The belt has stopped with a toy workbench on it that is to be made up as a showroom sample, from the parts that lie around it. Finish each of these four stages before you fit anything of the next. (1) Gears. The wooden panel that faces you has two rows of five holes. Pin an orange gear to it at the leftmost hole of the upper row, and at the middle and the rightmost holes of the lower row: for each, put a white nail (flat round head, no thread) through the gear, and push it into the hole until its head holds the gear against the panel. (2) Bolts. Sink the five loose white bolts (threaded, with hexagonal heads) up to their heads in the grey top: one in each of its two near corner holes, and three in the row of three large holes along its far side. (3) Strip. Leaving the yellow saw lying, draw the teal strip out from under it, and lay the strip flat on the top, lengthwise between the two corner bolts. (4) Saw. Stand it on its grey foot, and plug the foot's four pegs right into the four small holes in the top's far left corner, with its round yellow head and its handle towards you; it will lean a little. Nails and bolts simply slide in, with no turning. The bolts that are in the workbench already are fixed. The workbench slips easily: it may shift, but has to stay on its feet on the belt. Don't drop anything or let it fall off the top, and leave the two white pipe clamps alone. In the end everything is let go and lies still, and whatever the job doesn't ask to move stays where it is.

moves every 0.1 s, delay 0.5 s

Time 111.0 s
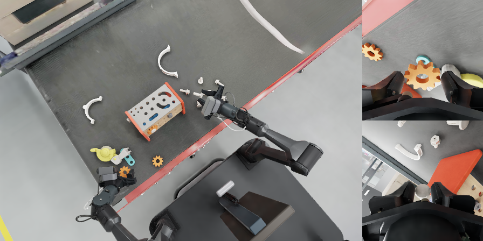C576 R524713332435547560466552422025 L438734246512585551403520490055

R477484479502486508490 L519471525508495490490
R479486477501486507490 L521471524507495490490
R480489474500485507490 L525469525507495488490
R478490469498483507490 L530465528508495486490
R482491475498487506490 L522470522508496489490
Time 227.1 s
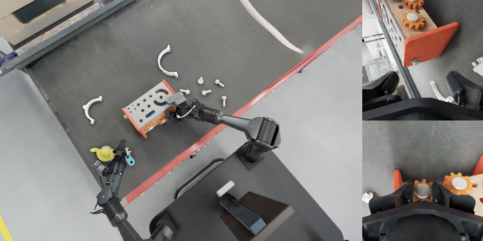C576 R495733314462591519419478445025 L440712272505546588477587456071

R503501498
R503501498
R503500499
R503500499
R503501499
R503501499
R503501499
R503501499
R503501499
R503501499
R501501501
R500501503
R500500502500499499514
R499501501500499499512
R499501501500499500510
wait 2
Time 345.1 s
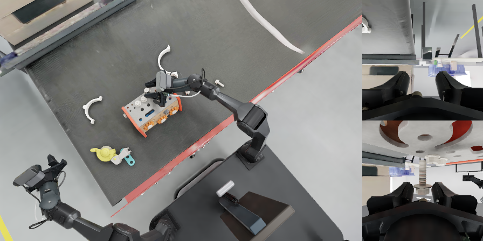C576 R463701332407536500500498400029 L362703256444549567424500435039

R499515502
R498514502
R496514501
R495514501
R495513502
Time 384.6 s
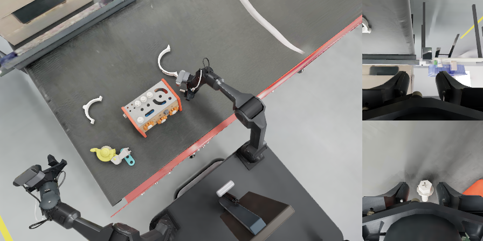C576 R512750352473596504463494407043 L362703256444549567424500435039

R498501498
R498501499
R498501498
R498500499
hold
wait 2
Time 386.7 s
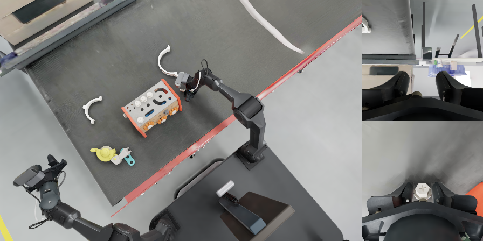C576 R511752351473596505463494407029 L362703256444549567424500435039

R508477497 L538516509496503491500
R507480497 L531510508497503494500
R508483494498504500490 L533509508497504493500
R509486492496507501490 L537511507496504492500
R511486489495510501490 L543514508495504491500
R510490491495508501490 L534512506496504493500
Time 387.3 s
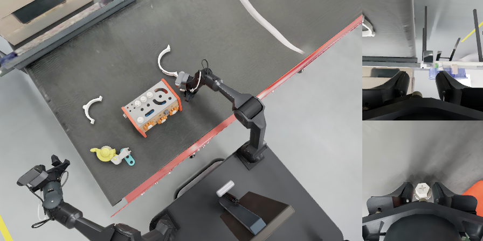C576 R511750351472596505463494407029 L366706256446552566424503436039

R509491489494510501490 L534512504496504493506
R509491487493512501490 L537513503495504492506
R509491485492513502490 L542515503494504491500
R508493488493511502490 L534513503495503493500
R507495490494509501490 L529513501495502494500
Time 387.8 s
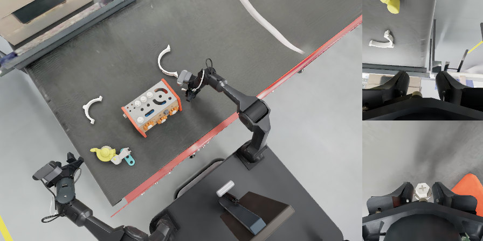C576 R513744348472596505457491410029 L381709259455560566422508438039

R506496492495508501490 L524513500495502495500
R505496492495507501490 L523513499495502495500
R505496492495506501490 L520512499495502495500
R504497494496505501490 L517511499495501496500
R504498495496505500490 L514511499496501497500
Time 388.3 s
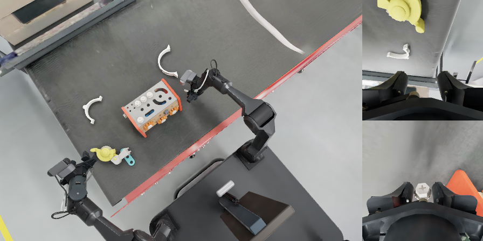C576 R516740343470595503444485418029 L395711260463567564420512441043

R504499495496504500490 L512511499496501497500
R504500496496504500490 L510511499496501497500
R504500495496503500490 L510511499496501497500
R504500496496503500490 L510511499496501497500
R503500496497503500490 L508511499497501498500
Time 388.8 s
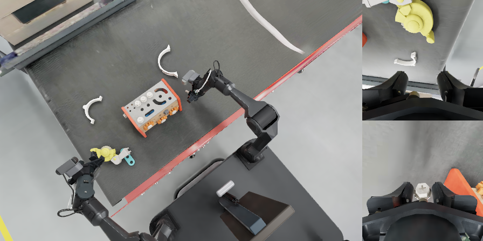C576 R517738341468595502438481424029 L402713260467571562420514442043

R503501497498502500490 L505510499497501498500
R503501498 L502510499497501499500
R502501499 L501509500
L501509500
L501509500
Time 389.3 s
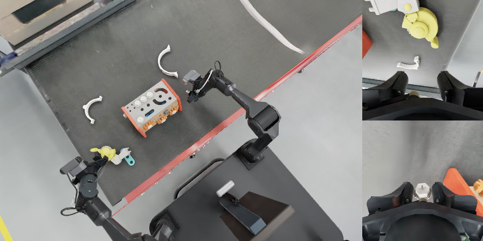C576 R517737340468595501435479427029 L406714260469573561420515442043

R501502500 L500509500
R501502500 L500509499
L500509500
L500509500
R501502499 L500509500
L500509499
L500509499
L500508500
R502498495497504500490 L515513498495501496506
R503494491494509501490 L529518496492501494506
R504491488493513502490 L540522494490501492500
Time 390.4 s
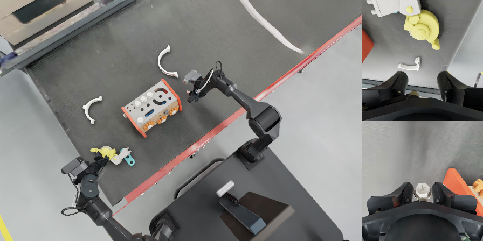C576 R518737339468595501434478428029 L407714260470573561420514442043

R503491491495510502490 L530518494492501494500
R503491491495510502490 L528521493491500495500
R503490490494511503490 L530525492489499495500
R503489489493513503490 L535531491486498494500
R502491491495510502490 L525526492489498496500
R502492492495511502490 L521530493488498497500
R502491491494512502490 L520536494487499499500
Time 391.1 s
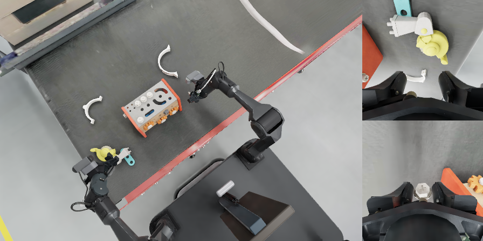C576 R519735336466594499427473438029 L418718258475580555420515442048

R501489489493513503490 L522542495485499499500
R501492492495510502490 L515535496488499500500
R500492492494510503490 L511538499489500501500
R500491492494511503490 L510543501489501501500
R500490491493513503490 L512551501488502501500
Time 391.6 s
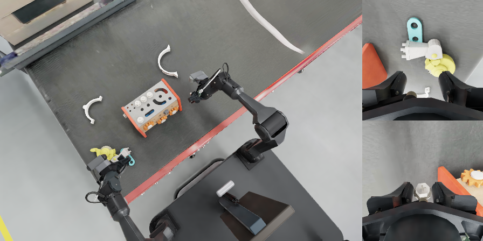C576 R520731333463593498419467452029 L430726256479587544422512438048

R499492493494510502490 L508541500490502501500
R498490492492513503490 L503527498493502502500
R498487490490516504490 L498515497495502502500
R497483489489519505490 L497512496495502502500
R496481489488521506490 L497512496495502502500
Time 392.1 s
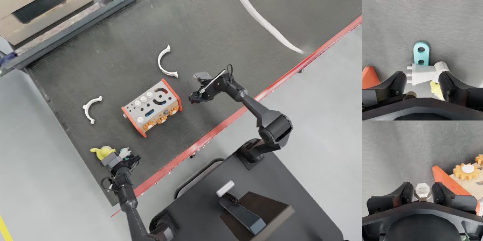C576 R521727330460591497414461468029 L438737256480592533423506436048

R494481490487521506490 L497512496495502502500
R493481491486521506490 L498512496495502502500
R492481492486520506490 L498512496495502502500
R490479494486520507490 L498512496495502502500
R488478495486520508490 L497512495495502501500
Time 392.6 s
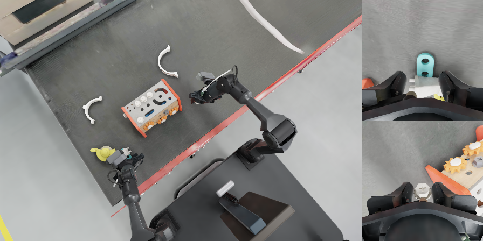C576 R520721326455589497411455491029 L440743257480593530423504436048

R487477496486520508490 L497512495495502501500
R485477497486520508490 L497512495495503501500
R484477498485519508490 L497512495495502502500
R482478499484519508490 L497511495495502502500
R481478499484518508490 L497511495495502501500
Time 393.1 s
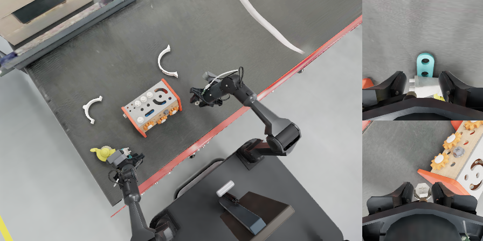C576 R519714323448585496417450525029 L440743257479593530424504435048

R479479500484518508490 L497512495495502501500
R477480501483517508490 L497512495495503501500
R475481502482517509490 L497512495495503502500
R473483503482517509490 L497512495495502502500
R471486505481516508490 L497512495495502501500
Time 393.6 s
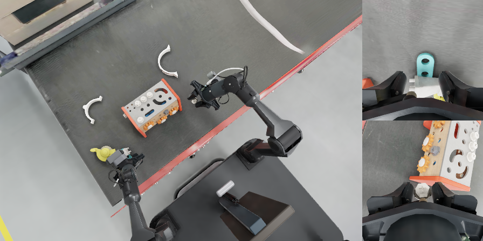C576 R514706322439580496433451556029 L440743257479593530424504435048

R469486508481516508490 L497512495495502501500
R468488510481516509490 L497512495495502501500
R467488511481517509490 L497511495495502501500
R465490511481516509490 L497511495495502501500
R464491512480516509490 L497512495495502502500
